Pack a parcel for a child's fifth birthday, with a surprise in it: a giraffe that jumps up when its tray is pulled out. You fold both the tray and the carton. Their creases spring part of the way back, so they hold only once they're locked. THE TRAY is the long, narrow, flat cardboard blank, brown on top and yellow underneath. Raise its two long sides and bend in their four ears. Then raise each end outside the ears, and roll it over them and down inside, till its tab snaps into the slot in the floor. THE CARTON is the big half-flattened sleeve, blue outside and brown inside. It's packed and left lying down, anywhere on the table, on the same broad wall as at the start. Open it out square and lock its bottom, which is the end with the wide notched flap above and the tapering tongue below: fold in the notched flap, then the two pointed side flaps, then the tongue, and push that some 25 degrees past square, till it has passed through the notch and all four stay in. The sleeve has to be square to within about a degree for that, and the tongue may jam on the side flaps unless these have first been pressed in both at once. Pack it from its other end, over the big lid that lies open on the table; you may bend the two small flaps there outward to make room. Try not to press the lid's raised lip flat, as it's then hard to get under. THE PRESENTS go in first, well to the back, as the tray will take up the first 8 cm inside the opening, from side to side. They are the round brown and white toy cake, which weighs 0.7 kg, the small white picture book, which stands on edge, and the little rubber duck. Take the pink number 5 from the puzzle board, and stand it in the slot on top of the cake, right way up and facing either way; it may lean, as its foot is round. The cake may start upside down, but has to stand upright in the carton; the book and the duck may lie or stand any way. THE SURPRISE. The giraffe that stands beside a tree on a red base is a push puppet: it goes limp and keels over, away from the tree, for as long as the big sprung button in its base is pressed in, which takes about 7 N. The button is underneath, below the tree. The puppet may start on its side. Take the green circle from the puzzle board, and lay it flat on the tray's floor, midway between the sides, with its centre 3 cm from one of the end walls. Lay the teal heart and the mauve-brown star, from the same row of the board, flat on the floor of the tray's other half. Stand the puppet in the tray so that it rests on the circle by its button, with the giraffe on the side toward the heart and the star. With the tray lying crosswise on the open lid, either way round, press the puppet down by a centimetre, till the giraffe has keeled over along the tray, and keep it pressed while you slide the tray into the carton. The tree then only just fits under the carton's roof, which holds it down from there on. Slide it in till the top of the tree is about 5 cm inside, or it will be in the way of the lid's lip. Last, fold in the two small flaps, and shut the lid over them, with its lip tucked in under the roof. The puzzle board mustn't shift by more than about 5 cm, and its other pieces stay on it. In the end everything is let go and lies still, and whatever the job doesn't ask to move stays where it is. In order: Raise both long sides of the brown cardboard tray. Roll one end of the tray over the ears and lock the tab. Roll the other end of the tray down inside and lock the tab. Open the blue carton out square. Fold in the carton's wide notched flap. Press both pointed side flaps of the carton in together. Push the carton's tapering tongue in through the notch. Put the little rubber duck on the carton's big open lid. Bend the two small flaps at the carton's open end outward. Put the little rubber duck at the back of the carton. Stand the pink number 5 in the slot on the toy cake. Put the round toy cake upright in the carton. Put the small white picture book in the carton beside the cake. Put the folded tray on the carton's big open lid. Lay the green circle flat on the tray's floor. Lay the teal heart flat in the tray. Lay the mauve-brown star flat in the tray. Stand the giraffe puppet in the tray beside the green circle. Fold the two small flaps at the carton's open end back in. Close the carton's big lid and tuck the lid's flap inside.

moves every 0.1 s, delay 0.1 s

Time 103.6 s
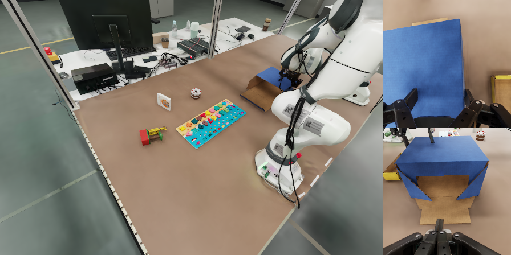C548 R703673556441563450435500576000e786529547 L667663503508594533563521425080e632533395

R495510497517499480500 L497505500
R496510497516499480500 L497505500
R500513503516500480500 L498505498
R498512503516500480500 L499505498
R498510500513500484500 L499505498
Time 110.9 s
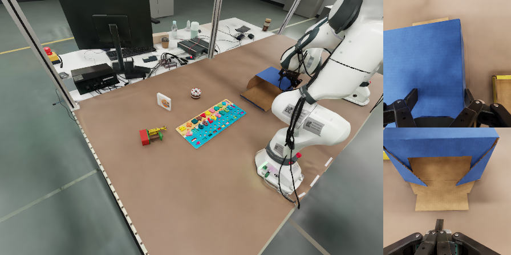C548 R702679559461585465434500575000e784530544 L666663503508594533563521425080e632533395

R495509494518500479500 L499505498
R500509502514500483500 L499505498
R500508504511500487500 L499505498
R498505501510501489500 L499505498
R498504500509501490500 L499505498
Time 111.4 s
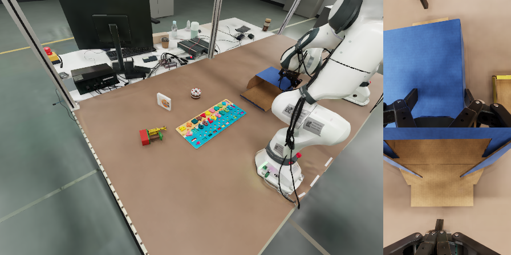C548 R701683557484598486433500575000e780531540 L666663503508594533563521425080e632533395

R496508498509500490500 L499505498
R493512497508500491500 L499505498
R492513497506501493500 L499505498
R493511498504501496500 L499505498
R496507499 L499505498
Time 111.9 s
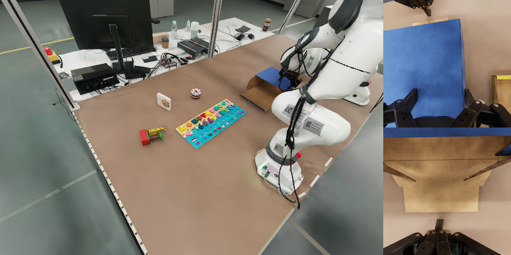C548 R699688555499600499434500575000e773534538 L666663503508594533563521425080e632533395

R498506499 L499505498
R496503498 L499505498
R495501497 L499505498
R494501496 L499505498
R495501496 L499505498
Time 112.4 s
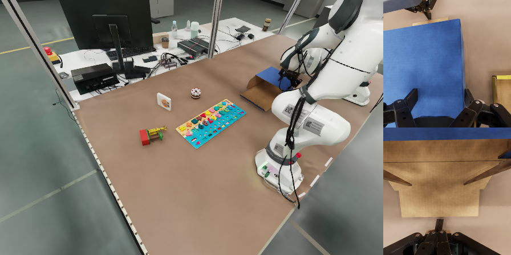C548 R698690554500600500434500575000e771535537 L666663503508594533563521425080e632533395

R495500496 L499505498
R496500496 L499505498
R497500497 L499505498
R497501497 L499505498
R497501497 L499505498
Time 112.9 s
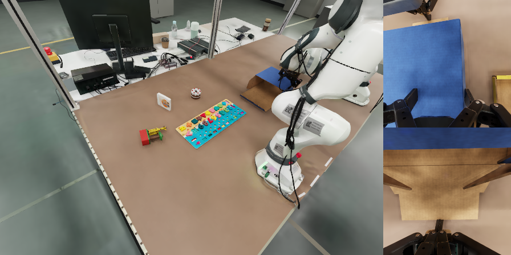C548 R697689554500600500434500575000e771535537 L666663503508594533563521425080e632533395

R497501497 L499505498
R497501497 L499505498
R497501497 L499505498
R497501497 L499505498
R497501497 L499505498
R497501497 L499505498
R497501497 L499505498
R497501497 L499505498
R497501497 L499505498
R497501497 L499505498
R497499497 L499505498
R497498497 L499505498
R497497497499500501500 L499505498
R497495497498500502500 L499505498
R497494497498500503500 L499505498
R499494499498500503500 L499505498
R501493500498500503500 L499505498
R500491499497500503500 L499505498
R500489498496500504500 L499505498
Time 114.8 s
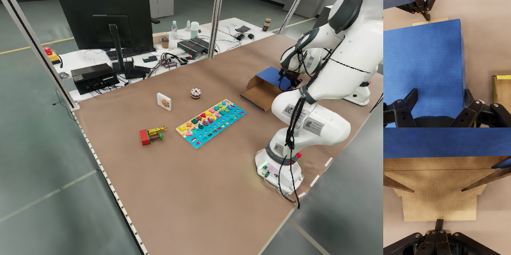C548 R696686553495600496434500575000e773534538 L666663503508594533563521425080e632533395

R500489499496500505500 L499505498
R499489499496500505500 L499505498
R498488498496500505500 L499505498
R496487496495500506500 L499505498
R497486496494500507500 L499505498
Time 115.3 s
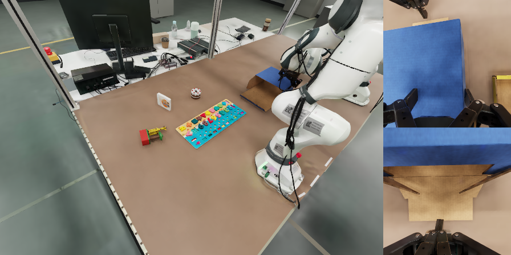C548 R694681551487599489434500575000e778531538 L666663503508594533563521425080e632533395

R496486495494499507500 L499505498
R495486495495499506500 L499505498
R501487500497500504500 L499505498
R507488505 L499505498
R513493509495500505500 L499505498
